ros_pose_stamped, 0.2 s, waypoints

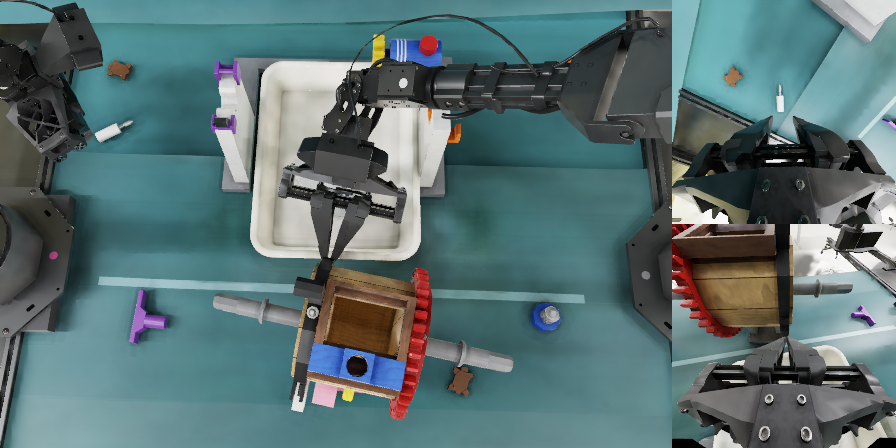R 8 22 74, -87 18 -47, 20 98 1, 0. L 189 365 62, 12 -22 -97, -87 -50 1, 33. Camera -176 0 785, 30 2 -95, 3 -100 -1
right_pose: {position: {x: 0.0082, y: 0.0222, z: 0.0740}, orientation: {x: -0.081, y: -0.853, z: -0.055, w: 0.512}}
right_gripper: {position: 0.0000}
left_pose: {position: {x: 0.1886, y: 0.3647, z: 0.0624}, orientation: {x: 0.858, y: -0.497, z: 0.109, w: 0.067}}
left_gripper: {position: 0.0333}

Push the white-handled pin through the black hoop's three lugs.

right_pose: {position: {x: 0.0077, y: 0.0223, z: 0.0749}, orientation: {x: -0.084, y: -0.854, z: -0.057, w: 0.510}}
left_pose: {position: {x: 0.1905, y: 0.3634, z: 0.0549}, orientation: {x: 0.858, y: -0.497, z: 0.109, w: 0.065}}
left_gripper: {position: 0.0344}
